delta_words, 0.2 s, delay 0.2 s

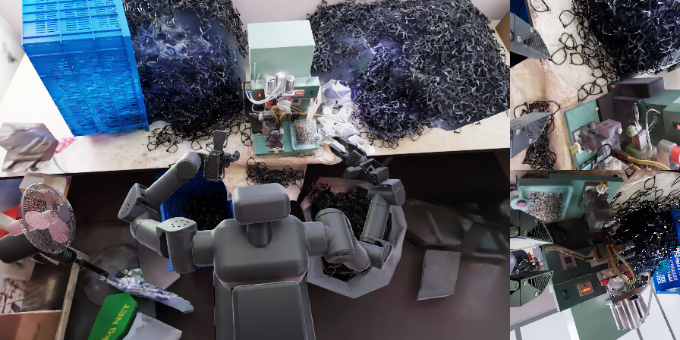R 341 1043 705, -59 18 79, 18 -92 34, 39. L -138 1063 659, 13 71 70, 98 0 -18, 75. Camera 1348, -1 88 47, 100 1 0

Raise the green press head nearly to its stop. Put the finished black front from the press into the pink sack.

R left 9 down 1 away 11 tipaway 3 ccw 2 tipright 2 close 1 L right 24 down 2 away 4 ccw 1 close 1
